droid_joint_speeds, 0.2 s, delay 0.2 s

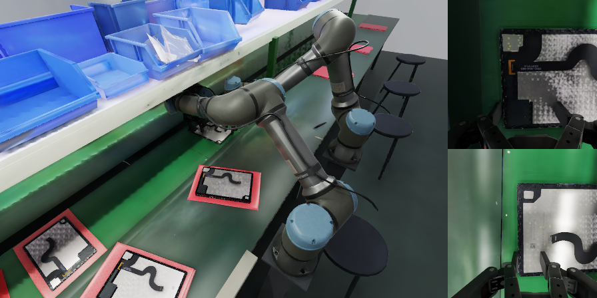R joints -57 -118 -107 -43 87 -60, 574 -111 3, 7 0 -100, 100 4 7, 39. L joints -104 -147 -54 -72 91 73, 749 -21 -12, -7 0 -100, -100 -5 7, 88. Camera 18 680 790, 43 -58 -69, -80 -60 0

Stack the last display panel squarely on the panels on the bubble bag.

[0.00, 0.07, 0.03, -0.10, -0.02, 0.00, 0.56, 0.00, 0.02, 0.05, -0.07, 0.00, 0.00, 0.00]
